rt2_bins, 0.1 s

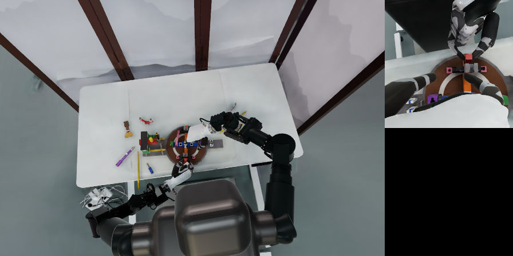R 355 3 149, -51 6 -86, 13 99 -1, 37, tips -31 127 185, -37 178 193, -34 130 137, -57 133 135, -75 133 133. L 323 47 74, 93 -10 -36, -16 -97 -16, 13, tips 46 133 179, 52 163 187, 48 129 136, 70 130 131, 89 132 128. Camera 40 19 1244, 36 -2 -93, -8 -100 -2

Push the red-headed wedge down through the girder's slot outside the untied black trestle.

0 128 128 128 128 128 128 143 128 128 128 128 128 128 128 128 128 128 128 128 128 128 128 129 129 124 129 135 130 255 128 128 128 128 128 128 128 128 128 128 128 128 128 128 128
